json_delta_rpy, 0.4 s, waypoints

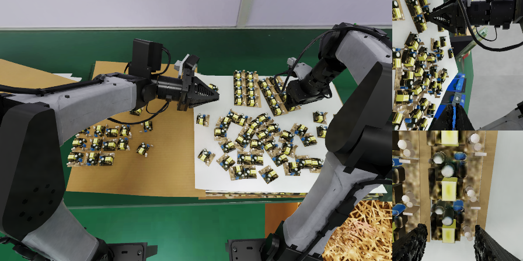R 418 -351 28, 11 3 -99, 23 -97 -1, 43. L 362 -77 138, -5 -98 -21, -16 -20 97, 5. Camera 45 -18 523, 49 -2 -87, -3 -100 1

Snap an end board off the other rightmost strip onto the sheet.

{"right": {"position": {"x": -0.4, "y": 0.3, "z": -9.3}, "rotation": {"roll": 0.0, "pitch": -0.4, "yaw": 0.3}}, "left": {"position": {"x": 0.1, "y": 0.2, "z": 0.0}, "rotation": {"roll": -0.1, "pitch": -0.2, "yaw": 0.1}}}
